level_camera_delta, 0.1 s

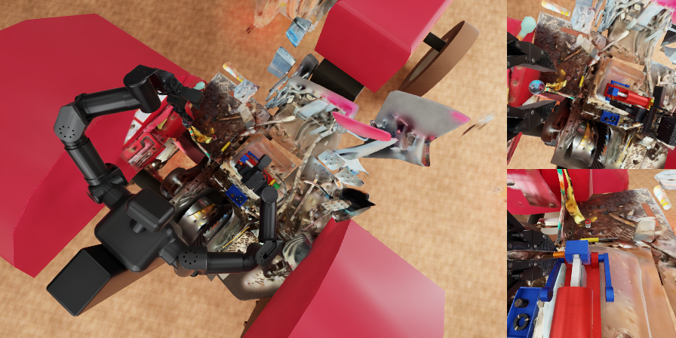R -79 1398 225, -36 87 35, 62 50 -60, 11. L -256 1097 411, 21 97 -13, -42 -3 -91, 52. Camera 1586, 0 99 15, 100 0 0

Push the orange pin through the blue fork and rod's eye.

R507501505500500499489 L500500500500500500501
